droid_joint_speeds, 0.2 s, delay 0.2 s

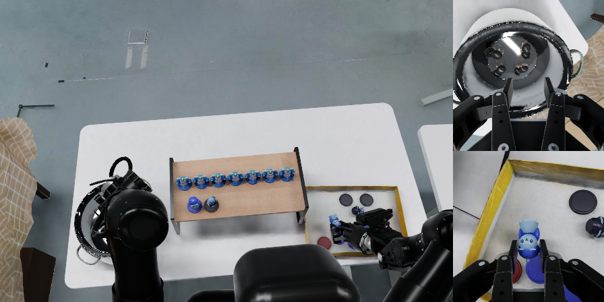R joints 90 -38 -73 101 -46 -31 10, 339 -271 65, 49 32 -81, 30 -94 -19, 31. L joints -130 7 100 -98 138 25 -18, 304 384 200, -1 29 -96, -76 63 19, 44. Camera 10 48 1278, 44 3 -90, 1 -100 -2

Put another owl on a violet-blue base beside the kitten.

[-0.43, -0.26, 0.18, -0.36, 0.00, -0.04, 0.69, 0.86, 0.00, 0.00, 0.00, 0.00, 0.00, 0.00, 0.00, 0.49]
